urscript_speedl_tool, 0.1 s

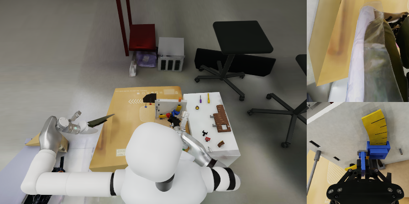R 118 1137 661, -14 35 93, 89 46 -4, 6. L -406 1137 527, 47 86 21, 83 -51 23, 70. Camera 1250, -1 83 56, 100 1 0

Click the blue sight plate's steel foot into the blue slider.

speedl(in_tool([0.000, 0.013, 0.002, 0.00, 0.00, 0.00]), a=5) # right
rq_move(255) # right
speedl(in_tool([0.000, 0.000, 0.000, 0.00, 0.00, 0.00]), a=5) # left
rq_move(0) # left
